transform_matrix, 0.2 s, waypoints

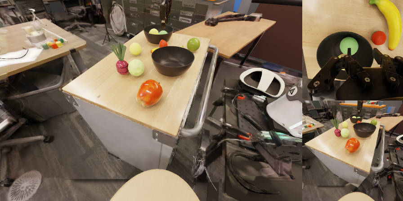R 600 -214 102, 1 1 -100, -10 100 0, 56. Camera 378 466 310, 27 -61 -75, -92 -40 -1
matrix: -0.995 -0.095 0.015 0.600 -0.095 0.995 0.005 -0.214 -0.015 0.004 -1.000 0.102; gripper: 0.056

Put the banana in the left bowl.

matrix: -0.857 -0.515 -0.003 0.540 -0.515 0.857 -0.002 -0.175 0.004 0.000 -1.000 0.102; gripper: 0.057
